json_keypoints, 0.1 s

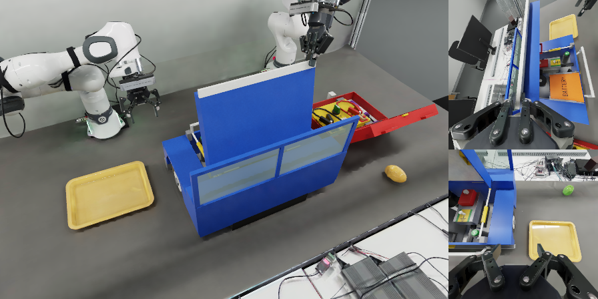R 379 -361 312, 44 -1 -90, 1 -100 2, 84. L 612 176 546, 42 -42 -80, -90 -11 -42, 16. Camera 1335 -459 1077, -64 29 -71, 41 91 0
{"right": {"points": [326.2, -359.0, 420.2, 378.2, -308.5, 311.3, 379.3, -412.8, 313.4]}, "left": {"points": [561.2, 227.1, 642.5, 595.8, 174.3, 538.8, 628.4, 178.3, 554.0]}}

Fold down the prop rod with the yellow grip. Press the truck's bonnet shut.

{"right": {"points": [305.3, -381.2, 429.0, 351.7, -329.5, 318.0, 353.1, -434.4, 319.3]}, "left": {"points": [514.6, 226.0, 625.7, 559.3, 175.8, 525.8, 577.0, 177.0, 535.1]}}
